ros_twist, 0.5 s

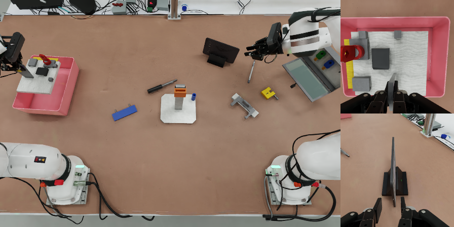R 594 -378 148, 30 70 -65, 92 -40 0, 36. L 434 715 234, -1 -1 -100, -100 7 0, 8. Camera -96 30 1036, 36 0 -93, 0 -100 0

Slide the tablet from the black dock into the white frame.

right_twist: {linear: {x: 0.019, y: 0.053, z: -0.041}, angular: {x: 0.00, y: -0.02, z: 0.00}}
right_gripper: {position: 0.035}
left_twist: {linear: {x: 0.010, y: -0.003, z: -0.068}, angular: {x: 0.00, y: 0.09, z: 0.00}}
left_gripper: {position: 0.000}
